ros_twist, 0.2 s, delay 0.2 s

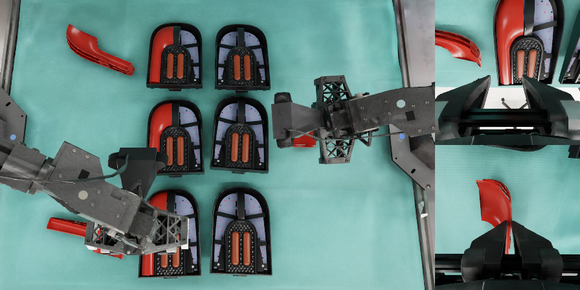R 22 -214 70, 21 5 -98, 97 7 21, 4. L -202 103 108, -17 2 -98, 1 -100 -2, 46. Camera -192 -10 791, 23 -1 -97, 1 -100 1

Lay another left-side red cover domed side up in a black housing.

right_twist: {linear: {x: 0.037, y: 0.100, z: 0.104}, angular: {x: 0.71, y: 0.49, z: -0.87}}
right_gripper: {position: 0.000}
left_twist: {linear: {x: 0.131, y: -0.094, z: 0.095}, angular: {x: -1.24, y: 0.07, z: 0.06}}
left_gripper: {position: 0.046}
